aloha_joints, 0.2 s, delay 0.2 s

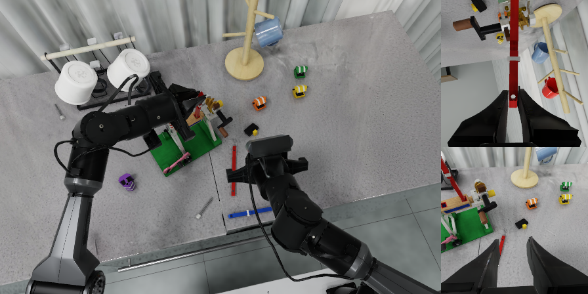R joints 41 82 -70 -50 50 69, 357 -128 193, 80 -1 -59, -2 -100 -1, 32. L joints -21 119 -123 -51 56 -111, 483 -16 247, 41 -82 -40, 91 35 23, 10. Camera 141 -2 759, 39 -7 -92, -20 -98 -1
[-0.360, 2.072, -2.154, -0.897, 0.982, -1.938, 0.10, 0.714, 1.423, -1.227, -0.866, 0.873, 1.208, 0.32]

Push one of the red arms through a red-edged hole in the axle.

[-0.360, 2.051, -2.163, -0.910, 0.981, -1.944, 0.00, 0.714, 1.423, -1.227, -0.866, 0.873, 1.208, 0.33]
